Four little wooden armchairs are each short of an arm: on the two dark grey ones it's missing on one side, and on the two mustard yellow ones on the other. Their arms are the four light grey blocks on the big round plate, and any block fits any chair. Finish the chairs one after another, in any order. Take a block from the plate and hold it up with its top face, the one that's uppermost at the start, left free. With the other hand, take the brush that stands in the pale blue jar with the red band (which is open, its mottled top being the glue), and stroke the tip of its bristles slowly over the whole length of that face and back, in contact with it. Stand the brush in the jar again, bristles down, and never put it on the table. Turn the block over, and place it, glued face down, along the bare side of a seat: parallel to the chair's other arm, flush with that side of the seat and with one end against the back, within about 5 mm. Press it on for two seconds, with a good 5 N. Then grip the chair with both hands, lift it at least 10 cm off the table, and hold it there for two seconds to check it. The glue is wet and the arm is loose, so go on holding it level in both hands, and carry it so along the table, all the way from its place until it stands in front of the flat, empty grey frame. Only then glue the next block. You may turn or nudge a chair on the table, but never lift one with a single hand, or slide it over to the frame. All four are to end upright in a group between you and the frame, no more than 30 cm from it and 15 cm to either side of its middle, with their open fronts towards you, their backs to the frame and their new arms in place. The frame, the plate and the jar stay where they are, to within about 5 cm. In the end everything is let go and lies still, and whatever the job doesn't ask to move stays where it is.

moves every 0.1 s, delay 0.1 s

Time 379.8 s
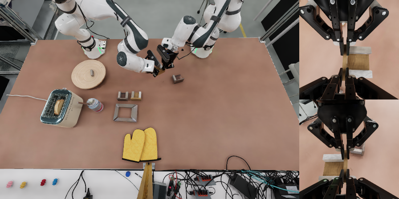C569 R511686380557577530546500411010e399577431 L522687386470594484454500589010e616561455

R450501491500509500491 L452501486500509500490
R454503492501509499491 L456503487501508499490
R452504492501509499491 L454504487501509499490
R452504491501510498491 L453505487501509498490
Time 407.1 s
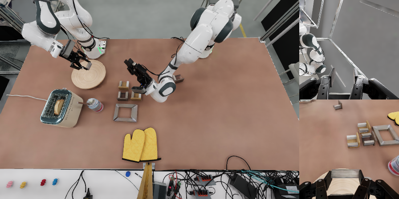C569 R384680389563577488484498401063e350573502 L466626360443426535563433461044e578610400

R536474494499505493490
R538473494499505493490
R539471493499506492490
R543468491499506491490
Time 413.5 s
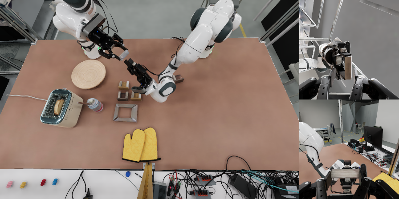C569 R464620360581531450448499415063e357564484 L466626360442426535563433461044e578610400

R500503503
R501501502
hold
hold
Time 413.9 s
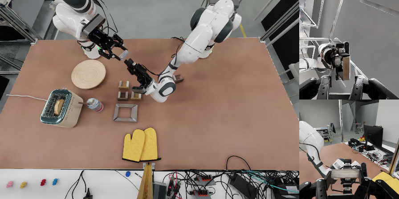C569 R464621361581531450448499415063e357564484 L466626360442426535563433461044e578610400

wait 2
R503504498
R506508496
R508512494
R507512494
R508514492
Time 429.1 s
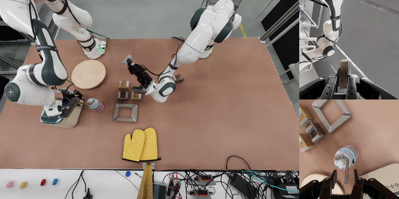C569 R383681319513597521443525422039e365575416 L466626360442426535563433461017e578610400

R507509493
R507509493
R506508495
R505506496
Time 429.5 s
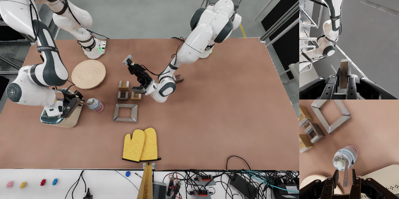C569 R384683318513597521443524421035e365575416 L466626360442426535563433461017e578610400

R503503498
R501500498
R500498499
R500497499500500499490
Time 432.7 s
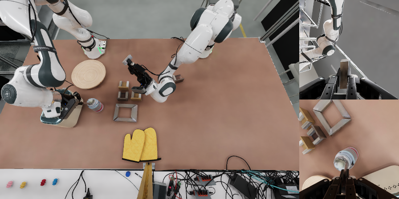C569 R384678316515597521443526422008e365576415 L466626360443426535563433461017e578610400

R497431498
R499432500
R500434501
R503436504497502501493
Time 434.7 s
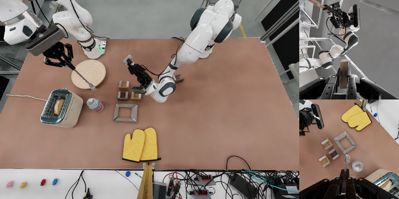C569 R406615339522595479439496421008e361561469 L466626360443426535563433461017e578610400

R524485534487506496493
R528483536485506495493e486515557
R523487530488505495493e487513547
R522486533487505495493
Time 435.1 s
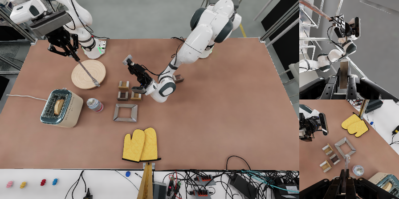C569 R413609346523592467437488423008e360563481 L466626360443426535563433461017e578610400

R521485533486506496493
R524482535484506496493
R519487530487506497493
R519486531487505496493
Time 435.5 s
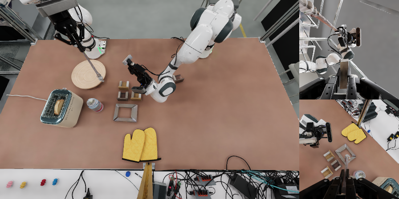C569 R421603354525586456435482426008e358567492 L466626360443426535563433461017e578610400

R519485531486506496493
R522482533484506495493
R517487528487505496493
R517486530486505496493
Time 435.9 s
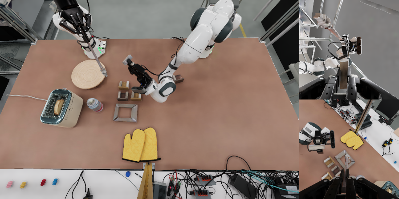C569 R428598362526580446433475430008e357572502 L466626360443426535563433461017e578610400

R518485531486505496493
R521482533484506495493
R515487527487505496493
R514494526490505497493
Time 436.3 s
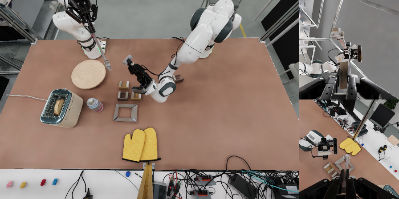C569 R435592370527573437431469435008e357577510 L466626360443426535563433461017e578610400

R512500522492504497493
R513503520493504497493
R513503517494504497493
R511505515495504497493
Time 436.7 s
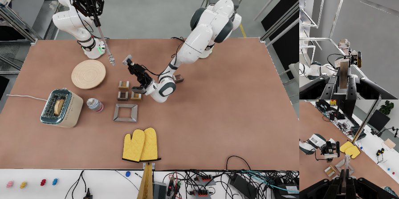C569 R441591376526569432430465438008e357581515 L466626360443426535563433461017e578610400

R508505512495503497493
R505505510496503498493
R503505509496503497493
R503504509497503497493
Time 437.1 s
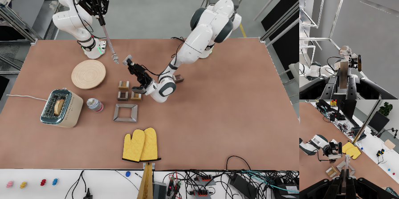C569 R445592379526568431430464439008e358582516 L466626360443426535563433461017e578610400

R503504509497503497493
R504505509497503497493
R502504508497503497493
R500503506497503497493
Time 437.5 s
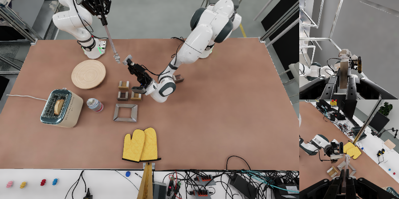C569 R446593381526568431429464439008e358583517 L466626360443426535563433461017e578610400

R498501505497502497493
R497501504497502497493
R496501504497502497493
R496501504497502497493
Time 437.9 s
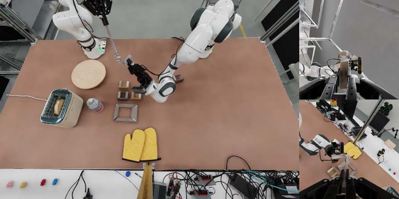C569 R447594381525567431429464439008e358583517 L466626360443426535563433461017e578610400

R497501504497502497493
R498501504498502498493
R499501503
hold
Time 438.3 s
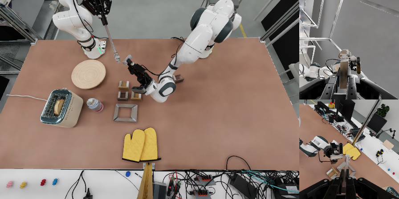C569 R446594382526565429427464441008e357585519 L466626360443426535563433461017e578610400

hold
R502500498
R502500498
R502500498
R502500498
R502500498
R502500498
R502500498
R502500498
R502500498
R502500498
R502500498
R502499498
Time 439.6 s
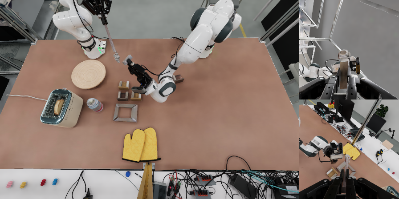C569 R446594383525565428427464442008e357586520 L466626360443426535563433461017e578610400

R502498499
R502498499
R501497499
R500498499
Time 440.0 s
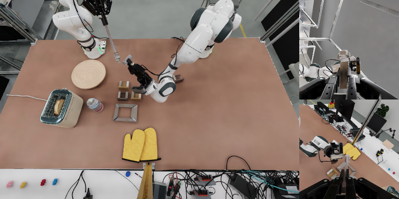C569 R446594382526565429427465442008e357585519 L466626360443426535563433461017e578610400

hold
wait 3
R503502503
R507505505
R510506507
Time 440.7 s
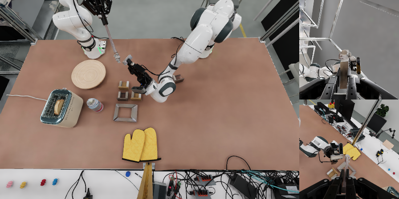C569 R447594382526565428427464442008e358585519 L466626360443426535563433461017e578610400

R511507507
R511507507
R510506506
R510505507
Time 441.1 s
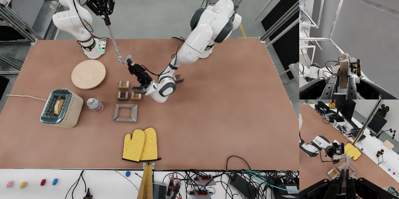C569 R449595384525565428428463442008e358585520 L466626359442426535563433461017e578610400

R511505509
R511504511
R512504513 L498499501
R512503515 L498499501
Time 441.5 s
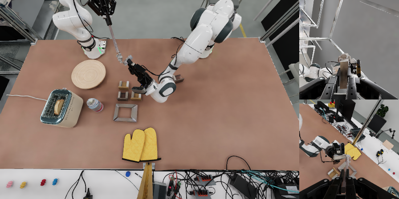C569 R450596384524565428427463442008e359586520 L467627359443426535563433461017e578610400

R512503516 L498499500
R512503518 L497500500
R513503519 L497500500
R513503521 L497500500
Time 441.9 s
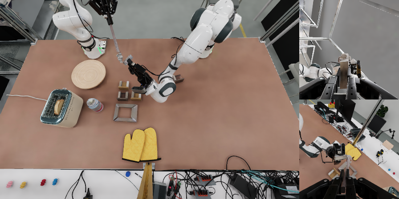C569 R452596385524564427427463443009e360586520 L467626360443426535563433461017e578610400

R513503522 L497500499
R514503524 L497501499
R515503525 L496501498
R515503527 L496501498
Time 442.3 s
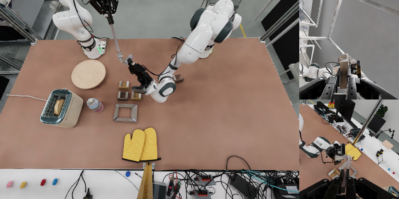C569 R452595385524564427427463443009e361586520 L467626360444425535564434461017e578610400

R516503528501497498492 L496501497
R516503529501497498492 L495502497
R516503530501497498492 L495502496
R517503531501497498492 L495503495
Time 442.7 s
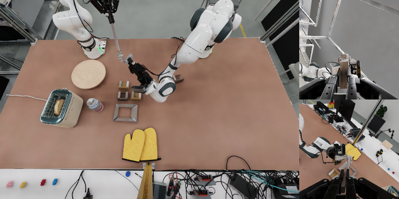C569 R453595386523564427426462444009e361586521 L467626361445425536564434460017e578610400

R518503532501497498492 L495503495
R519502533502497498491 L495503494
R519502533502497498491 L495503493500498498490
R519501533502497498491 L495504492500498498490
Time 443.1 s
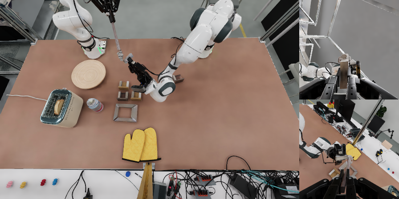C569 R454595388523564427426462444010e361587521 L467625362445425536564434460017e578610400

R519501534502497498491 L495504491501497497490
R519501534502497498490 L495505490501497497490
R519501535501496498490 L496505489501497497490
R519500535501496498490 L496505488501497497490
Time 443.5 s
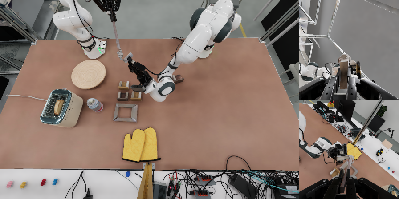C569 R455595390522564427426462444011e361587522 L467625363446424537564435460017e578610400

R519499536501496497490 L496505488501497497490
R518496539502496497490 L496505487501497497490
R515495540502497497490 L497504489500497497490
R499496530505496497493 L497500493
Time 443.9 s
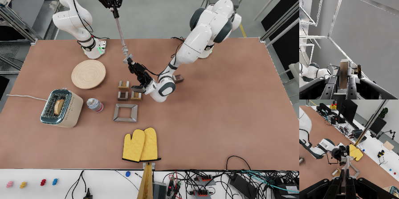C569 R459593395525564427427463442008e360588522 L467627361444425536563434460017e578611400

R482494517506495496493 L499499495
R470491504510491494493 L501499497
R465490496513486493493 L502499498
R465493490516483491493 L502500498
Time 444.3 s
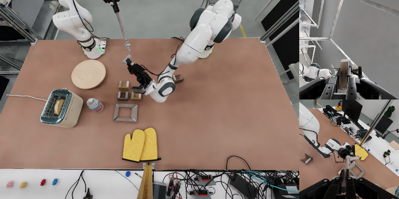C569 R457590398532567433429470437008e355587520 L466626360443426535563433461017e578611400

R469497486517481491493
R477504483518479491493
R483507481519479491493
R487509480519479491493
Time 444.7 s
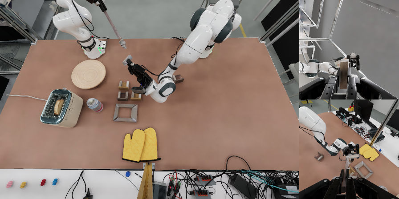C569 R446586392548572449438488423008e344582513 L466626359443426535563433461017e578611400

R490507480518479491493
R492505479518479491493
R494504477518478491493
R497506475517478490493
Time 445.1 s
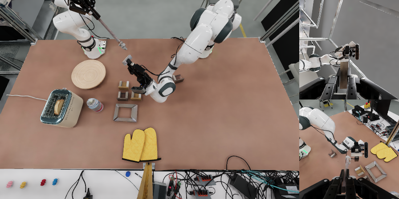C569 R440588384563573473452508412008e337574499 L466626359443426535563433461017e578611400

R499507473517479490493
R504506481512484493493
R505506483510487495493
R506504487508488496493
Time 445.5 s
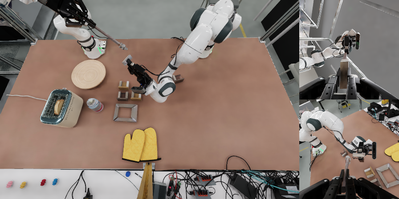C569 R436591374572569494469525408008e336568484 L466626359443426535563433461017e578611400

R505503490507489496493
R503502492506491497493
R504503493504493498493
R505503496503494499493
